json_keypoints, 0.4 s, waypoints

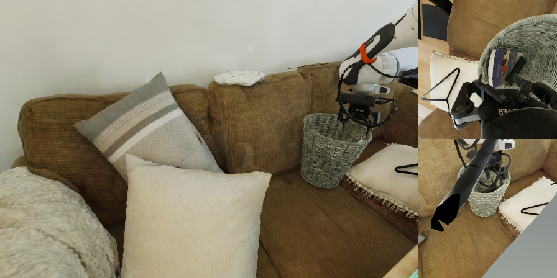R 517 -306 276, -23 7 -97, 95 22 -21, 88. Camera 60 699 842, 70 -44 -56, -51 -86 3
{"arm": {"points": [544.4, -314.2, 393.1, 465.9, -318.0, 287.6, 568.5, -294.2, 265.3]}}

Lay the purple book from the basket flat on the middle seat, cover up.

{"arm": {"points": [547.7, -313.4, 325.3, 465.3, -315.7, 222.8, 567.0, -291.4, 197.1]}}
